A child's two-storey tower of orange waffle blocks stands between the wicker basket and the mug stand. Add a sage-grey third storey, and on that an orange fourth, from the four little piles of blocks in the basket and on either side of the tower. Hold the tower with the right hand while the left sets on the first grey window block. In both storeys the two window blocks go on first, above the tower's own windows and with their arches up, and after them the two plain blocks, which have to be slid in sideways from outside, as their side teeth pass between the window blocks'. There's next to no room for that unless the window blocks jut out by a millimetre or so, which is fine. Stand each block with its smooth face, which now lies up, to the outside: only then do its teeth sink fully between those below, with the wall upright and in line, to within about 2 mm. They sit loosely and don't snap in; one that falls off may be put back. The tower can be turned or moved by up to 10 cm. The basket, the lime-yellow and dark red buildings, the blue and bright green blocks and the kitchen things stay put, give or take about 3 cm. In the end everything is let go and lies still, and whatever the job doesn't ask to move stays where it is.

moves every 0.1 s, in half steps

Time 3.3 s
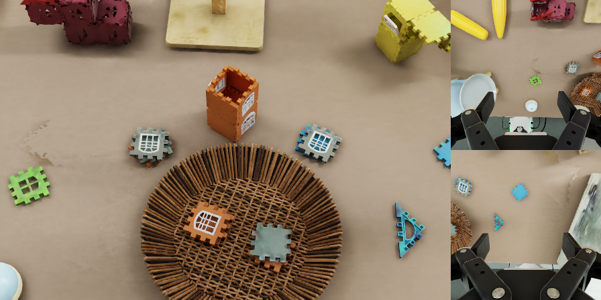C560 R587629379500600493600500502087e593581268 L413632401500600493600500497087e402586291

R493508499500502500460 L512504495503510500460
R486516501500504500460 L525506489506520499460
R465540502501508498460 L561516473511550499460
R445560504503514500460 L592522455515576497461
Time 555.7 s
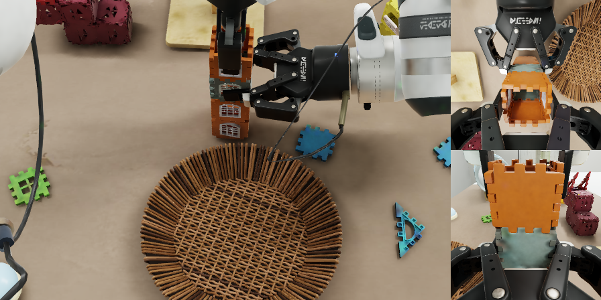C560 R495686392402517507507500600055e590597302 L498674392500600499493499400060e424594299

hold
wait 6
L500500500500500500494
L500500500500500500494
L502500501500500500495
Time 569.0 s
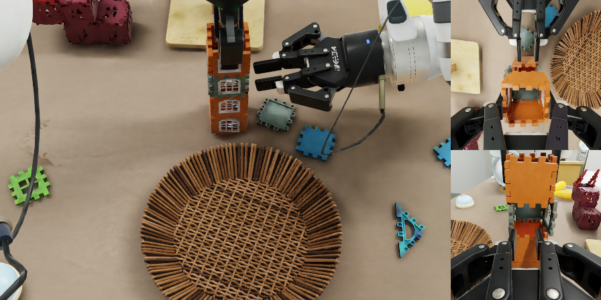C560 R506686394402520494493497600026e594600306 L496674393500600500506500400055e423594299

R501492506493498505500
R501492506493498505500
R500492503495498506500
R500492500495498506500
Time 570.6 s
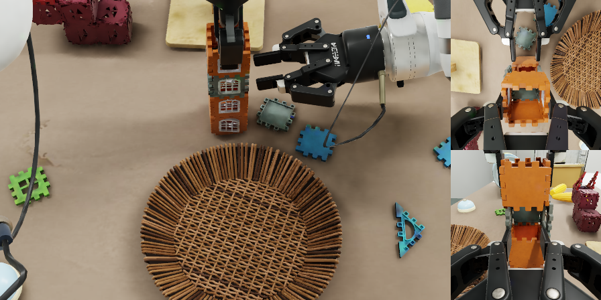C560 R506685395402517493493500600044e594601307 L496674393500600500506500400055e423594299

R500500500500500500540
R500500500500500500529
R500500500500500500517
R500500500500500500505
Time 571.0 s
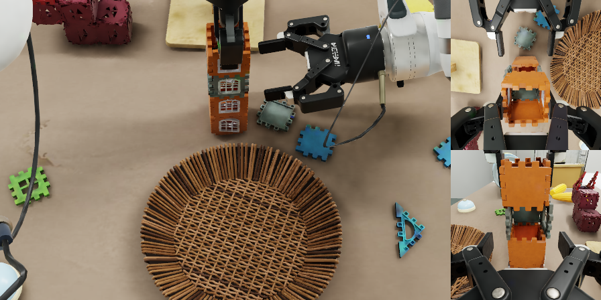C560 R506685395402517493493500600079e594601307 L496674393500600500506500400054e423594299

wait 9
R498500499500498500500
R496500499
R490500499
R484502500
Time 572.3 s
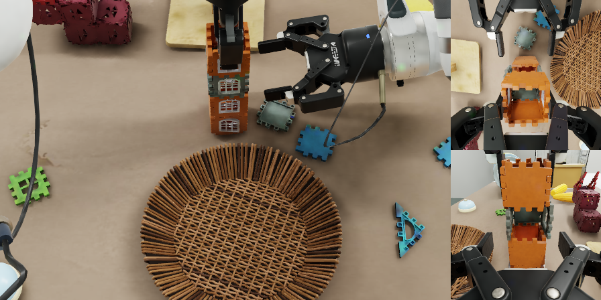C560 R506685394402517492492500600080e594601307 L496674393500600500506500400054e423594299

R474502499
R467502499
R460502501
R457502501
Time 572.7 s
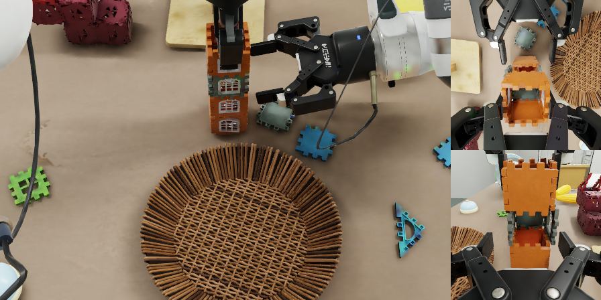C560 R502685393402517490490500599080e593602308 L496674393500600500506500400054e423594299

R466502506
R468504510
R468504510
R464504509
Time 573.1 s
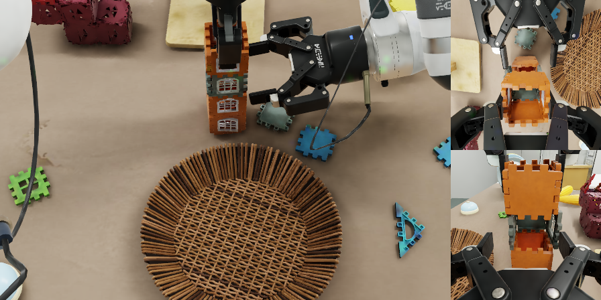C560 R500685393402517489489500599080e592602308 L496674394500600500507500400054e423594299

R460504508
R457504508 L504500498
R458504507 L507500498
R456506505 L510500498
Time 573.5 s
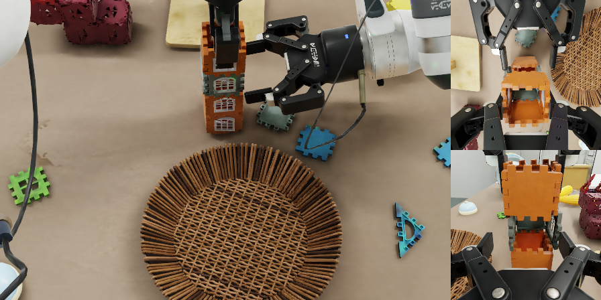C560 R499685393402517489489500599080e592602308 L495674394499600500507500400054e423594299

R456506505 L510500498
R458506504 L511500499
R461506504 L513500497
R462506502 L514500499
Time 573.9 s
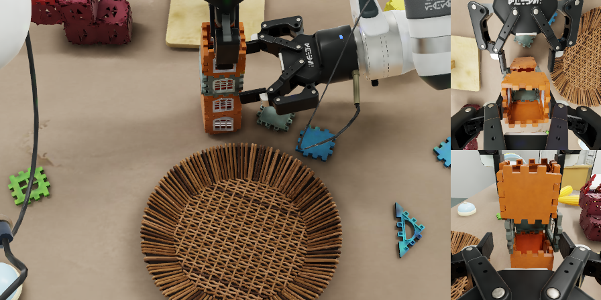C560 R497685393402517489489500599080e591602308 L495674393499600500507500400054e423594299

R471504504 L510500501
R481504507 L507500504
R489502509 L505500504
R496502507 L505500504
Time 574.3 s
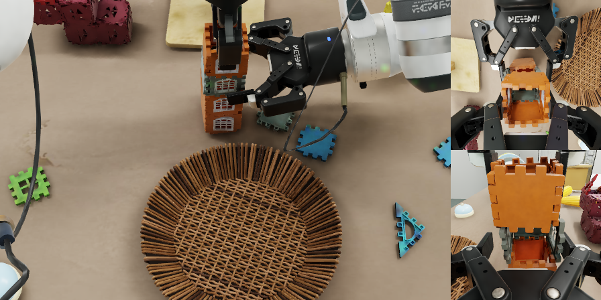C560 R493686393402517491491500600080e590603309 L496674393499600500506500400054e424594299

R503500505 L503500503
R503500503
hold
hold
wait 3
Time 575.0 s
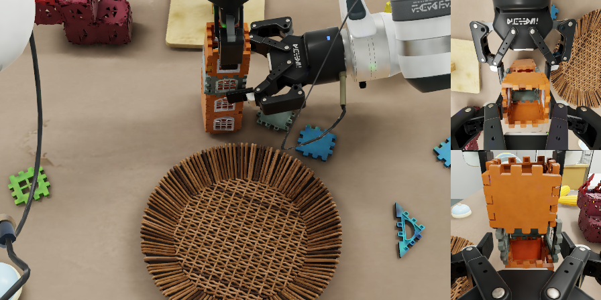C560 R493686394402517492492500600080e590603309 L496674393499600500506500400054e424594299

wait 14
L497500500
hold
L494500501
L494500501
L493500499
L493500499
L493500499
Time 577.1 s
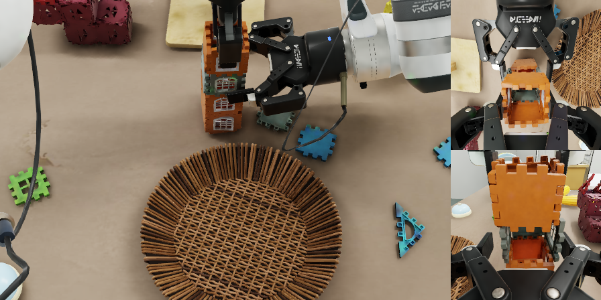C560 R493686394402517492492500600080e590603309 L496674394499600500507500400054e424594300

L491500498
L491500498
L491500498
L491500498
L491500498
L490500497
L491500495
L493500496
L494500495
L494500495
L494500495
L494500495
L494500495
L494500495
R497500500 L494500495500500500500
R494500501500498500500 L494500495
R492500501 L493500496
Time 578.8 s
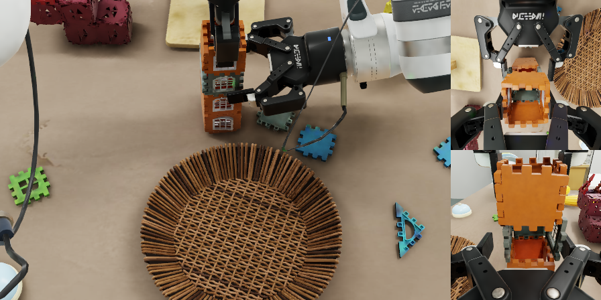C560 R493686393402517492492500600080e590602308 L495674394499600500507500400054e423594300

R489500504500496500500 L494500498500498500500
R488502505 L494500498
R486502507 L494498498500496500500
R484502507500494500500 L494498498
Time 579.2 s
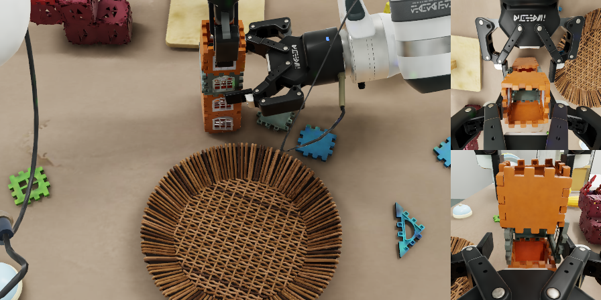C560 R493685393402517491491500600080e590602308 L495674395499600500507500400054e423594300

R482504509500494500500 L495498496
R485504508500494500488 L495498496
R488508508500494500488 L495498496
R489510509498494499488 L495498496
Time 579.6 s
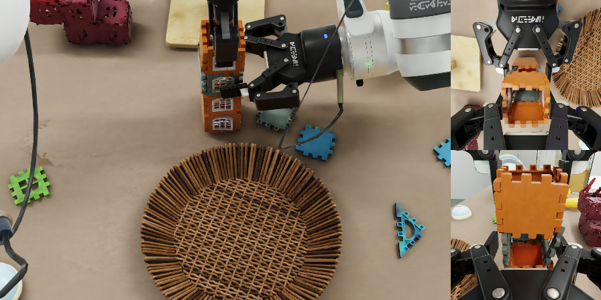C560 R492684394402517491491499600068e590603309 L495674394499600500508500400055e423594300

R489512504498494499500 L497498497
R487510503498494499500 L497498497
R490510502 L497498497
R492508504 L497498497
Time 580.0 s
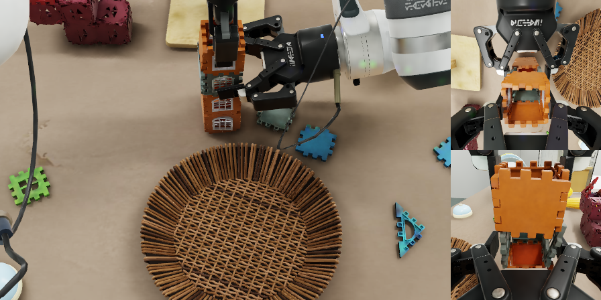C560 R491685394402517489489499599068e589604310 L495674395499600500508500400055e423594300

R496504505 L497498497
R501500506 L497498497
R505498504 L497498497
R506498502 L498498496
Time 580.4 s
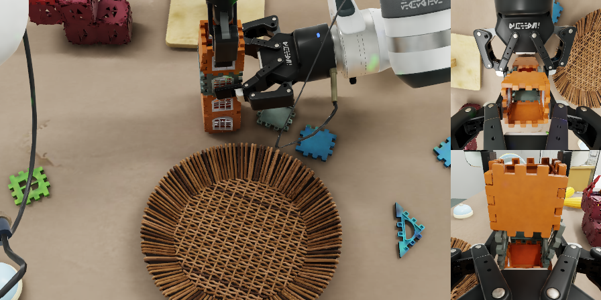C560 R490686394402517488488500599068e589605311 L494674395500600500509500400055e423594300

R504498501
hold
hold
hold
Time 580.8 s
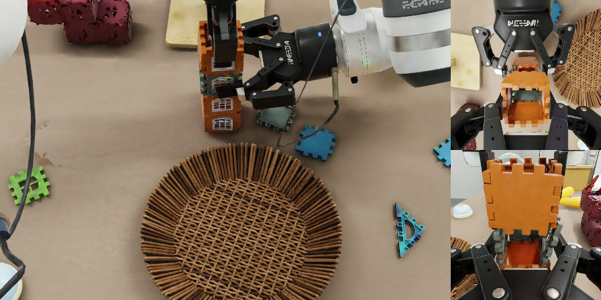C560 R490686395402517489488500599068e589605311 L494674394500600500509500400055e423594299

hold
hold
hold
R500498497
R500498497500502500500
R498498496
R498498496500504500500
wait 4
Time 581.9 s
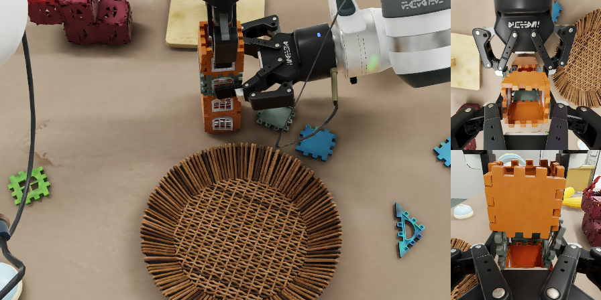C560 R490685394402517489488500599068e589604310 L494674394499600500509500400054e423594299

R500502500500504500492
R500502503501504498492
R502502504501504498492
hold
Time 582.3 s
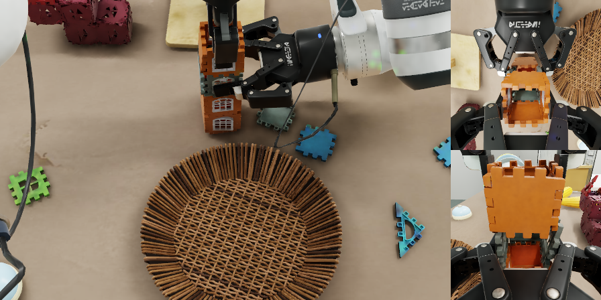C560 R490685394402517490490501600060e589604310 L494674394500600500509500400054e423594299

hold
hold
hold
hold
hold
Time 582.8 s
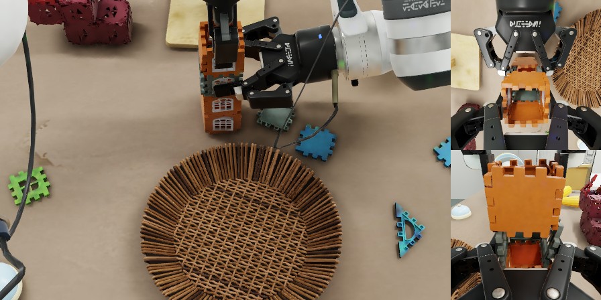C560 R490685394402517491491500600060e589604309 L494674394500600500509500400054e423594299

hold
R497502500502500501494
R497500500500500500494
R497500500500500500494
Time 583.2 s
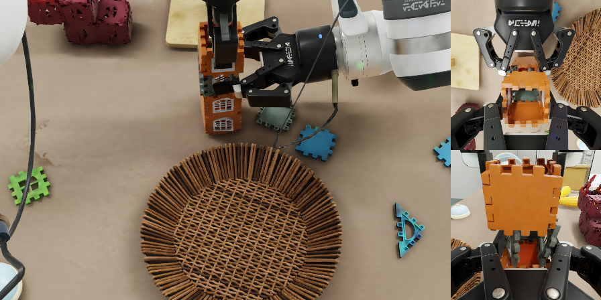C560 R491686394402517491491500600054e589604309 L494674394499600500509500400054e423594299

R497500497
hold
hold
hold
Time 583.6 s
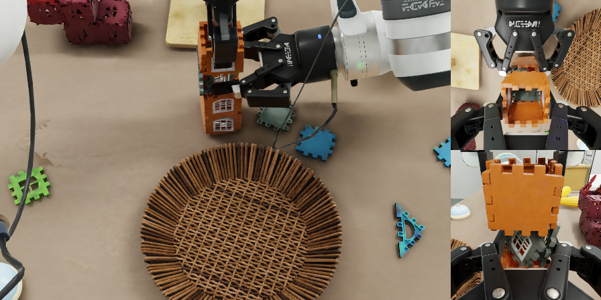C560 R490686394402517491491500600054e589603309 L494674394499600500509500400054e423594299

hold
hold
hold
hold
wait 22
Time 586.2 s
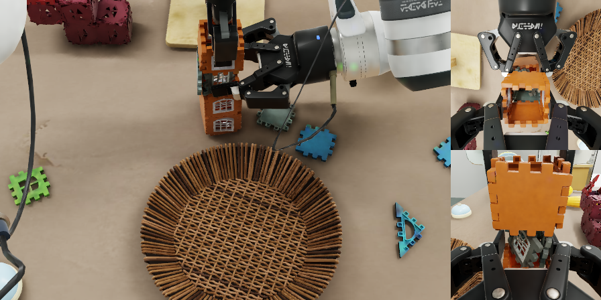C560 R490686393402518490490500599054e589603309 L494673394500600500510500400054e423594299

R502500504
R505500507 L500504497
R505500507 L500504497
R505500507 L500504497
R505500507 L500502497
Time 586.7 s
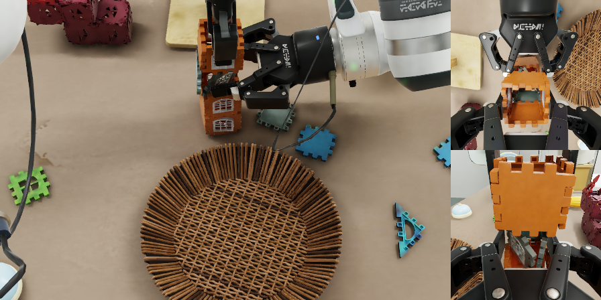C560 R490686393402518490490500599054e589604309 L494673395500600500509500400054e423594299

R503500505
R503498505 L500498497
R502498504 L500496497
R500496503 L500494497
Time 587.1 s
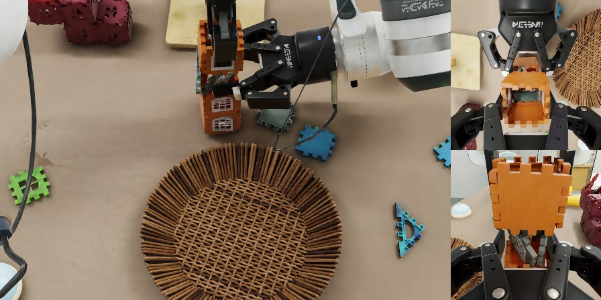C560 R490686394402518491490500600054e589604310 L494674395500600500509500400054e423594300

R499496502 L501492498
R499496502 L501490498
R499496502 L501490498
R499496502 L500490497
L500490497
L500490497
L500492497
L498492496
L498492496
L498492496
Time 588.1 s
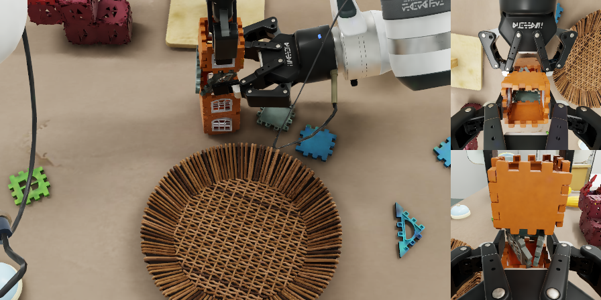C560 R490686394402517491491500600054e589604310 L494673395500600500509500400054e423594300

L498494496
L498496496
L500498497
L500498497
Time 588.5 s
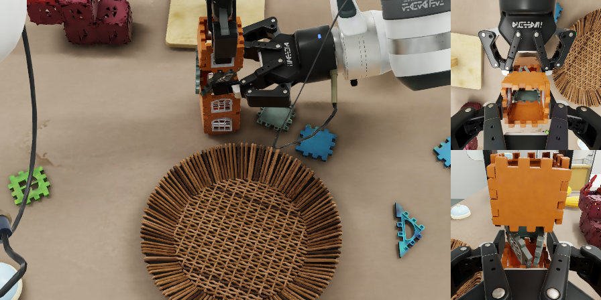C560 R490685394402517491491500600054e589604310 L494673395499600500509500400054e423594300

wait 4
L500498497
L500496497
L500494497
L498492499
L498488499
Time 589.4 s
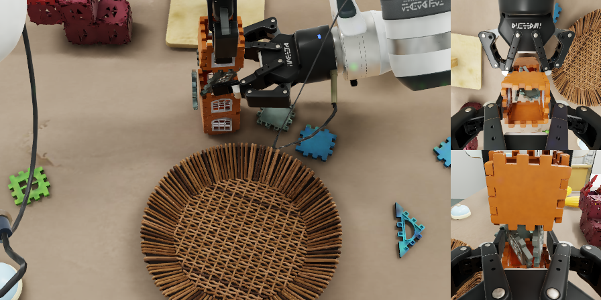C560 R490686394402517491491500600054e589604310 L494672395499600500509500400054e423594300

L498486499
L498484499
L498482499
L498480499
